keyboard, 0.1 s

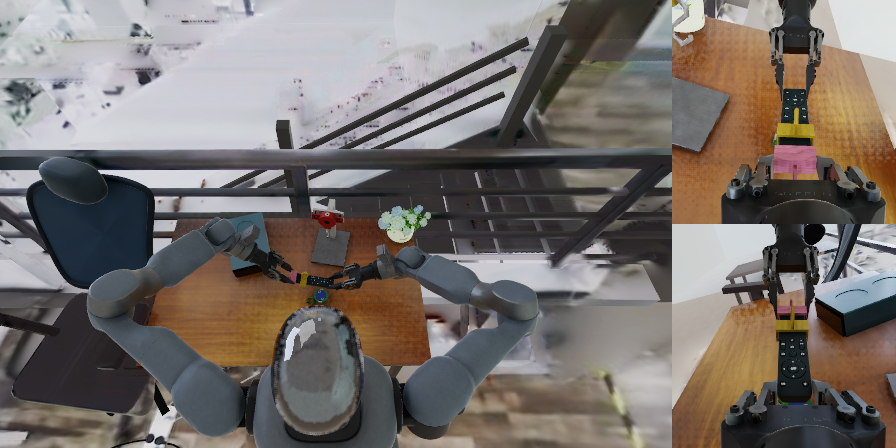R -36 1170 521, -91 41 -8, 2 24 97, 37. L -165 1142 531, 69 70 -18, 0 -24 -97, 45. Camera 1268, -1 84 55, 100 1 0

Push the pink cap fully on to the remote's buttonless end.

R> w1 x37 L> z21
